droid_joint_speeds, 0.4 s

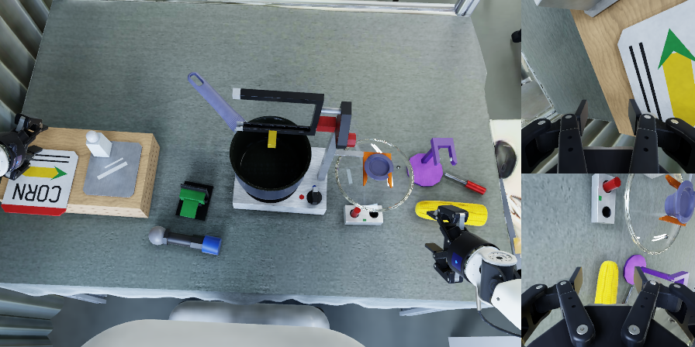R joints -26 -75 68 -106 90 -15 18, 344 -374 118, 56 16 -81, 82 6 57, 67. L joints -68 54 -110 -61 -94 -13 1, 514 459 127, 62 -1 -79, -73 36 -58, 50. Camera 122 -36 988, 36 1 -93, 4 -100 0

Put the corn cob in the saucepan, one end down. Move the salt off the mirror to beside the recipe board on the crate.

[-0.30, 0.20, -0.04, 0.83, -0.09, -0.66, -0.74, 0.23, 0.19, 0.03, 0.41, 0.01, 1.30, -0.10, -0.41, 0.43]
